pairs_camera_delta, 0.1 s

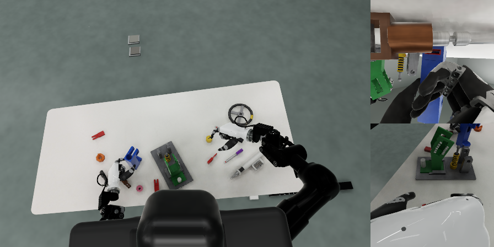R 135 90 1115, -70 60 38, -48 -80 37, 55, tips -35 107 225, -28 177 203, -40 120 159, -60 125 150, -80 130 142. L -255 186 1192, 65 -52 55, -75 -56 35, 36, tips 36 117 224, 31 171 207, 41 123 159, 61 128 151, 82 135 145. Camera 1224, -2 -41 -91

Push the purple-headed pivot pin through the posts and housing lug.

R: grip=+2 thumb thumb_x=+0 thumb_y=+0 thumb_z=+0 index index_x=+0 index_y=+0 index_z=+0 middle middle_x=+0 middle_y=+0 middle_z=+0 little little_x=+0 little_y=+0 little_z=+0 | L: position x=+0 y=-4 z=-9 rotation rx=-0.3 ry=+0.1 rz=+0.2 grip=-36
